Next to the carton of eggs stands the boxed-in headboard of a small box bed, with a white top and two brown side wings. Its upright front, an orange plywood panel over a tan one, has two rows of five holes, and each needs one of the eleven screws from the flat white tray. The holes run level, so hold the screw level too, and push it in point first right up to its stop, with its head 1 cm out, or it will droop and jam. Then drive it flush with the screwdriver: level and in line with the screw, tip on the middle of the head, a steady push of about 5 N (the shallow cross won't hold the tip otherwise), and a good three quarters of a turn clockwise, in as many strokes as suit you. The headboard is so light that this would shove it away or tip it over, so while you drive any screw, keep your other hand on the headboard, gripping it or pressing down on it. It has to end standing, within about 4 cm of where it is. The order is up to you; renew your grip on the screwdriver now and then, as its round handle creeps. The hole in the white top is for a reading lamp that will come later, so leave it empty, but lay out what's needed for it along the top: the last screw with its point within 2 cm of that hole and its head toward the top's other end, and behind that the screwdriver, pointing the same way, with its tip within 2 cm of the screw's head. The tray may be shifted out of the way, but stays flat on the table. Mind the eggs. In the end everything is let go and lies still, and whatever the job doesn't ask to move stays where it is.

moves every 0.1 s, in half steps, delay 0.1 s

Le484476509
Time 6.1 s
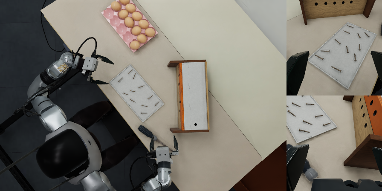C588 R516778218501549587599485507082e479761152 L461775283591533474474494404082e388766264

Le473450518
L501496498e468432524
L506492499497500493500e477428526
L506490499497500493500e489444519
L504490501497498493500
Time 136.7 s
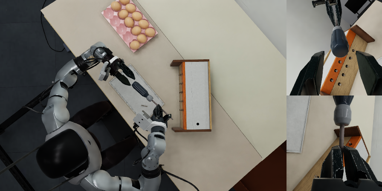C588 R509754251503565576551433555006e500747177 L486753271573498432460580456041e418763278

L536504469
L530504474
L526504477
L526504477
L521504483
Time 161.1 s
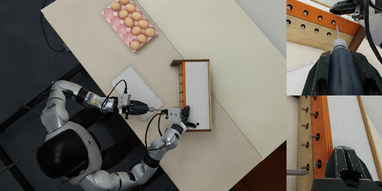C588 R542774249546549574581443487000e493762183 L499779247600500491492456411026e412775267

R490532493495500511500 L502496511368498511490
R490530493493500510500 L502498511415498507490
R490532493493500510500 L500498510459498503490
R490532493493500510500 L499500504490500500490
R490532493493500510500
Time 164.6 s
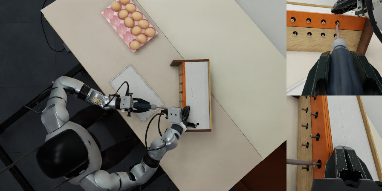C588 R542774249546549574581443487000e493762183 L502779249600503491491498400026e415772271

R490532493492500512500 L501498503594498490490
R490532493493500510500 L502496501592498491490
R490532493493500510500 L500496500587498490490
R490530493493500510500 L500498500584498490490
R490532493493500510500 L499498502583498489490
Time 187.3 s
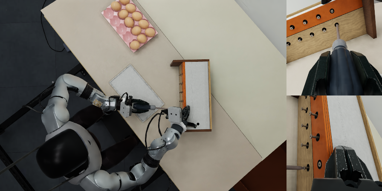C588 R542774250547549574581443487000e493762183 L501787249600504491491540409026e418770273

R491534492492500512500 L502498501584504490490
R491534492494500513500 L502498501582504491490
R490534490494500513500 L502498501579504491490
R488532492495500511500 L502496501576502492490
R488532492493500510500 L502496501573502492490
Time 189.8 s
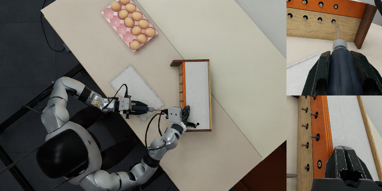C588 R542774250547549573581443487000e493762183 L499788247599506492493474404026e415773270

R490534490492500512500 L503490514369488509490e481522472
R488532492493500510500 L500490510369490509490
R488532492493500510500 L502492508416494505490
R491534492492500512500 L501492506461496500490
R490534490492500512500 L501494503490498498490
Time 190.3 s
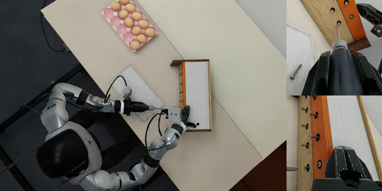C588 R542774250547549573581443487000e493762183 L500787248599508494505411455026e412777265

R490534490494500513500 L499496502
R488532492495500511500 L499496502
R491534492493500510500 L499496502
R490534490492500512500
R490534490492500512500
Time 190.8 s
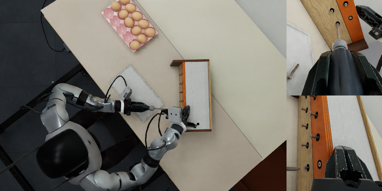C588 R542774250547549574581443487000e493762183 L500787248600507494504409458026e412777264

R488532492493500510500
R491532492492500512500
R491534492492502512500
R490534490494500513500
R488532492493500510500
R488532492493500510500 L504500501
R491534492492500512500 L509500501
R491534492492500512500 L509500501
R490534490494500513500 L506502499
R488532492495500511500 L504502498
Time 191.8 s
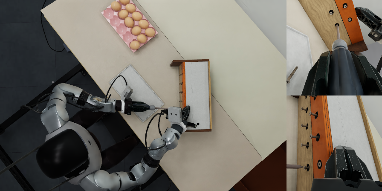C588 R542774250547549573581443487000e493762183 L501786249600507495504409458026e413777264

R488530492493500510500
R488532492492500512500
R491534492492500512500 L504500498
R491534492492502512500 L506500499
R490534490492500512500 L507500497
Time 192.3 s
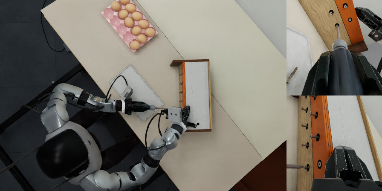C588 R542774250547549574581443487000e493762183 L501786249600507495504409458026e413777264

R490532490493500510500 L504500498517500500490
R490532490494500513500 L504500498533502498490
R491534492492500512500 L503500499556502497490
R491534492492502512500 L503500499571504496490e507494507
R490532490493500510500 L503502499587504494490
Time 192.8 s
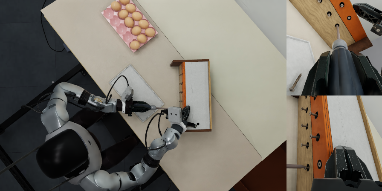C588 R542774250547549573581443487000e493762183 L502786249600506495502421439026e414776266

R488532492495500511500 L503502499598506492490
R490534490494500513500 L506502499603506491490
R491534492492502512500 L504502498605504492490
R490534490492500512500 L503502499605504492490
R490534490492500512500 L503502502605502492490
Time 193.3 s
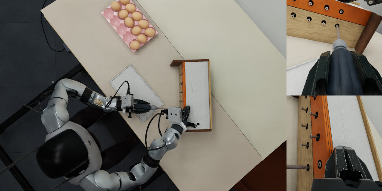C588 R542774250547549573581443487000e493762183 L502786248600504494494482402026e417774269

R490532490494500513500 L503502502599504491490
R490534490492500512500 L503500502596504491490
R490534490492500512500 L503500502591504492490
R490534490492500512500 L502500501588502493490
R490534490492500512500 L503498502584502490490
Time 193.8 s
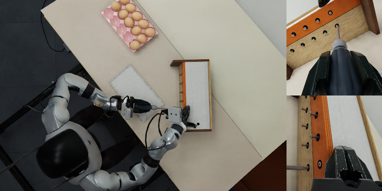C588 R542774249547549573581443487000e493762183 L503786248600504491490552415026e420769274

R490534490494500513500 L503498502583502492490
R491534492494500513500 L502498504579502491490
R491532492492500512500 L502498504576502492490
R488532492493500510500 L502498504573502492490
R488532492493500510500 L502496504572502491490
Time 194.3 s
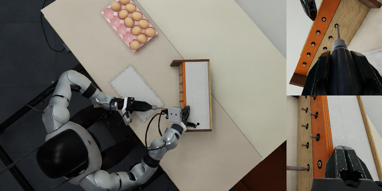C588 R542774249547549573581443487000e493762183 L503787248599505489491591460026e423766276

R488532492495500511500 L502496504565502491490
R490534490494502513500 L502496504559502492490
R491534492492502512500 L502494504546500493490
R490534490492502512500 L501494506538500495490
R490534490492500512500 L497494505522500496490
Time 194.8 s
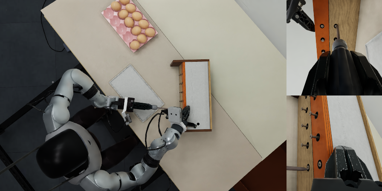C588 R542774249547549573581443487000e493762183 L503787248599506488494600502026e426764277

R490534490492500512500 L491494503511500495490
R490534490492500512500 L489494505503500495490
R491534492492500512500 L494494505457498499490
R491534492492500512500 L497494505410496503490
R490534490492500512500 L500492507378492508490
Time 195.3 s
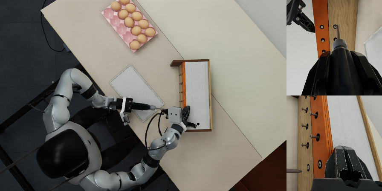C588 R542774249547549573581443487000e493762183 L501788248599506487493600494026e425764277

R488532492493500510500 L504484512373490507490
R488532492493500510500 L505482513372488506490
R490534490492500512500 L505482513371488508490
R490534490494500513500 L506482512369488507490
R490534490492500512500 L505486513369488507490
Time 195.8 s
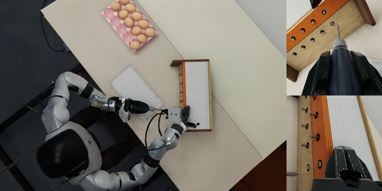C588 R542774249547549573581443487000e493762183 L500788247599506490488551415026e419769274

R491534492492500512500 L505486513369488507490
R490534490492500512500 L504488515371488508490
R490532490493500510500 L504490515369488509490
R488532492493500510500 L504492512369490509490
R491534492492500512500 L504490512368490508490
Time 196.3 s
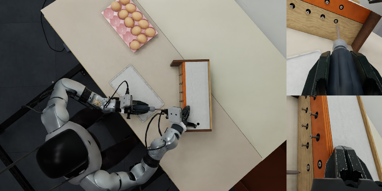C588 R542774249547549573581443487000e493762183 L500788247600507493497456410026e415774268

R491534492492500512500 L502492511369490509490
R490534490492500512500 L502492508416492505490e487516476
R488532492495500511500 L502494504460496502490e491510484
R488532492495500511500 L502496504491498499490
R490532490492500512500
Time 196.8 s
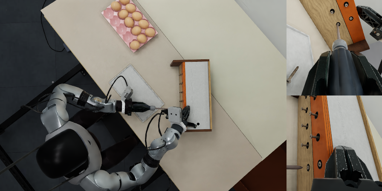C588 R542774249547549574581443487000e493762183 L501787248600508495505410457026e413778264

R490534490492500512500
R490534490492500512500
R491534492492500512500
R491534492492500512500
R490534490492500512500
R488532492493500510500
R488532492493500510500
R491532492492500512500
R491534492492500512500
R490534490492500512500 L489500509
R488532492495500511500 L481500516500496500490
R488532492495500511500 L479498520
R491532492492500512500 L491492513
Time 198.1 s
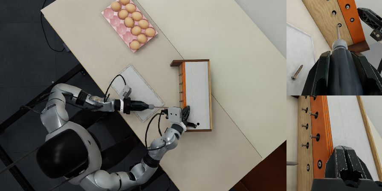C588 R542774249547549574581443487000e493762183 L499787250600508496505410458026e411777264

R490534490492500512500 L496494517500496500490
R490534490492500512500 L499496516
R488532492492500512500 L498498520
R491534492492500512500 L498498520502496501490
R491534492492500512500 L499498519e493502495
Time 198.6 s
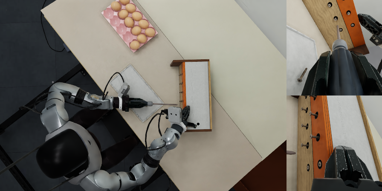C588 R542774249547549574581443487000e493762183 L498787253600508498506409458026e409776265

R488532492493500510500 L499498516501496498490e493504493
R488532492493500510500 L499498512
R488532492493500510500 L501498506
R491534492492500512500
R491534492492500512500
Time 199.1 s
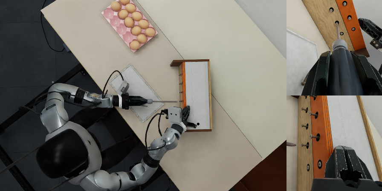C588 R542774249547549574581443487000e493762183 L498786255600507500507409459026e408777265

R490534490492500512500
R488532492495500511500
R488532492493500510500
R491532492492500512500
R491534492492500512500
R490534490492500512500
R488532492493500510500
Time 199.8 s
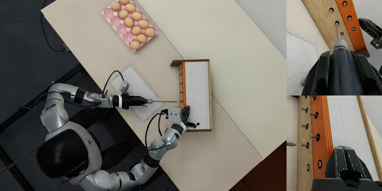C588 R542774249547549574581443487000e493762183 L498786255600507500507409458026e409777265

R488532492493500510500
R491534492492500512500
R491534492492500512500 L504500501
R490534490492500512500 L509502501
R488532492493500510500 L509502501
R488530492495500511500 L508502498
R491532492492500512500 L504502498
R491534492492500512500 L502502497
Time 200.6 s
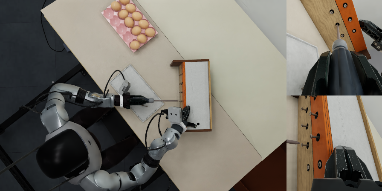C588 R542774249547549574581443487000e493762183 L499786256600507501507410457026e410777265

R490534490492500512500
R488532492493500510500
R488532492493500510500 L502500497
R491534492492500512500 L504500498
R491534492494500513500 L504500498e501508488
R490534490492500512500 Le499508487
R488532492493500510500
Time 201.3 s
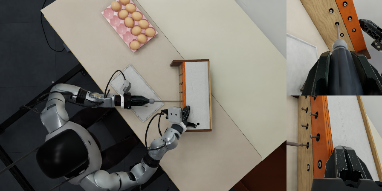C588 R542774249547549573581443487000e493762183 L500786255600507500506409458026e410777264

R488532492493500510500 L501502503
R491532492492500512500
R491534492492500512500
R490534490494500513500
R488532492495500511500
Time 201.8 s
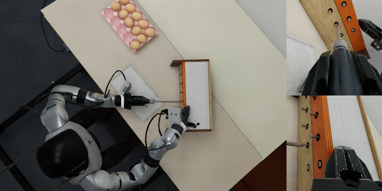C588 R542774249547549573581443487000e493762183 L500786255600507500506409458026e410778263

R488532492493500510500
R488532492492500512500
R491534492492500512500
R491534492492502512500
R490532490492500512500
R488532492495500511500
R488534492494500513500
R491534492492500512500
R490534490492500512500
R488532492493500510500
R488532492493500510500 L500500500
R491534492492500512500 L499500497500498500490
R491534492494500513500 L495498497
R490534490492500512500 L492498497
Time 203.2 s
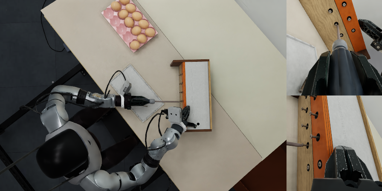C588 R542774249547549574581443487000e493762183 L500786255600507500506409458026e410778263

R488532492493500510500 L493500500
R488532492493500510500 L494494498
R491534492492500512500 L497492498
R491534492494500513500 L497494498
R490534490494500513500 L499492497
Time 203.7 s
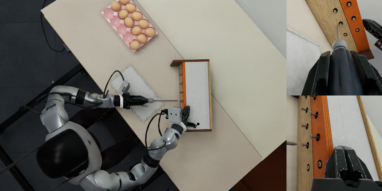C588 R542774249547549574581443487000e493762183 L499788256600509502509410458026e409778262

R488532492495500511500 L499492497
R488532492493500510500 L499492497
R488532492492500512500 L499492497
R491534492492502512500 L501492498
R491534492492502512500 L501494498
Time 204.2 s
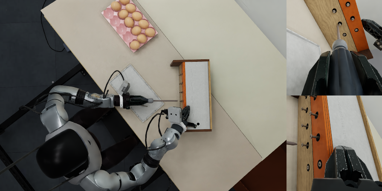C588 R542774249547549574581443487000e493762183 L499788256600508501508410458026e409778263

R491534492492500512500 L501496498
R490534490494500513500 L501496498
R488532492495500511500
R488530492493500510500
R488532492492500512500
R491534492492502512500
R491534492492502512500 L503498499
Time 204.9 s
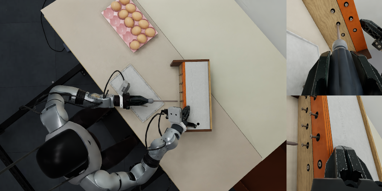C588 R542774249547549574581443487000e493762183 L499787256600507501507409458026e409778263

R491534492492500512500 L508496498
R490534490494500513500 L507498500
R488532492495500511500 L504500498
R488532492495500511500 L501506498
R491534492492500512500 L501504498
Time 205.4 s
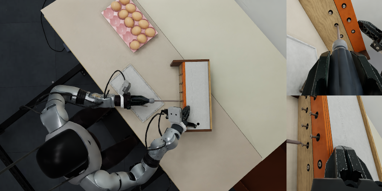C588 R542774249547549574581443487000e493762183 L500786256600506501506410458026e410778263

R491534492492500512500 L501504498
R488532492492500512500 L503504499
R488532492493500510500 L503504499
R488532492495500511500
R491534492492502512500
R491534492492502512500
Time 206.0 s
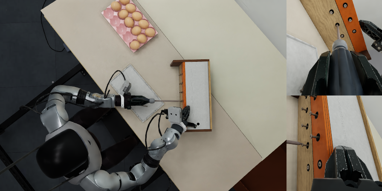C588 R542774249547549574581443487000e493762183 L500787256600507501507410458026e410778263

R491534492492502512500
R488534492494500513500
R488534492494500513500
R490534490492500512500
R491532492493500510500
R490532490493500510500
R488532492493500510500
R491534492492500512500
R491534492494502513500
R490534490494500513500
R488532492493500510500
R488532492492500512500 L503500499
R491534492492500512500
R491534492492502512500 L503500499516502501490
R488532492492500512500 L503500499533502501490
R488532492495500511500 L504500498556504500490
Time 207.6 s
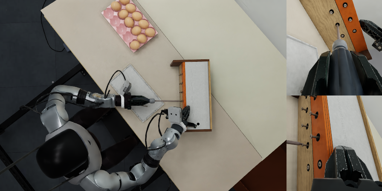C588 R542774249547549573581443487000e493762183 L500787256600507501507411454026e410778263

R488534492495500511500 L504500498572504498490
R491534492492500512500 L504500498587504497490
R490534490492500512500 L503500499597504497490
R490534490492500512500 L503500499602504497490
R488532492495500511500 L503498499604504497490
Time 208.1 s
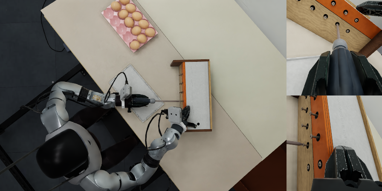C588 R542774249547549574581443487000e493762183 L501787256600506500503452412026e412776267

R490534490492500512500 L502498501604504497490
R490534490492500512500 L503498502604504497490
R490534490492500512500 L503498502600504496490
R490534490492500512500 L502498501597504497490
R491534492494502513500 L503498499593504496490
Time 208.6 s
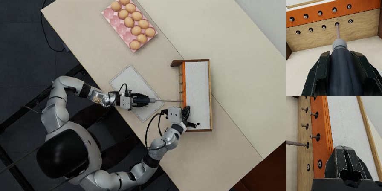C588 R542774249547549574581443487000e493762183 L501787256600504499498527404026e415772272

R490534490492502512500 L503496499590504497490
R490534490492500512500 L503496499586504496490
R490534490492500512500 L503496499583506496490
R490534490492500512500 L503496499578504496490
R490534490492500512500 L503496499576504496490
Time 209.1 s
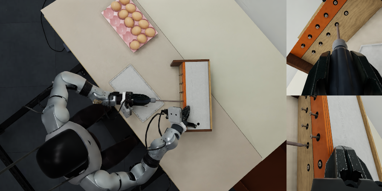C588 R542774249547549574581443487000e493762183 L501787256600504497495580440026e418768275

R491534492492500512500 L503496499573504497490
R490534490492500512500 L502496501573504497490
R488532492492500512500 L502496501566504497490
R488532492492500512500 L502494501558504497490
R491534492492500512500 L501494506547500496490
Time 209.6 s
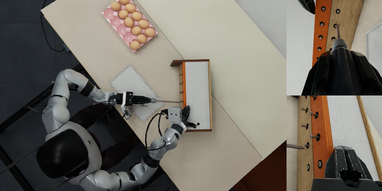C588 R542774249547549574581443487000e493762183 L502787256600506494494599488026e420765277

R490534490494500513500 L500494507539500496490
R488534492492500512500 L495496507522498496490
R488532492493500510500 L489494505511500495490
R488532492492500512500 L491494506
R491534492492500512500 L494494505458498498490
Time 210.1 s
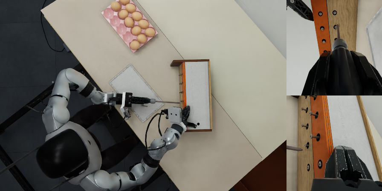C588 R542774249547549573581443487000e493762183 L501787255600506493494600507026e421764277

R490534490494500513500 L498492503411496499490
R488534492494500513500 L498490506378494501490
R488532492493500510500 L502484511372490499490
R488534492492500512500 L502482511369488499490
R488534492492500512500 L504482512369488499490
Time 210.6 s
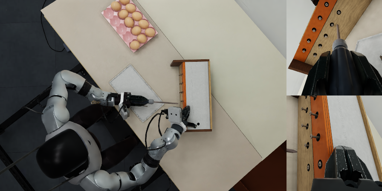C588 R542774249547549573581443487000e493762183 L499788255600506494492580441026e417767276

R490534490492500512500 L503484514369488499490
R490534490492500512500 L504486512369488499490
R490534490494500513500 L504486512369488499490
R490534490492500512500 L503488514369490499490
R491534492492500512500 L501488516371490500490
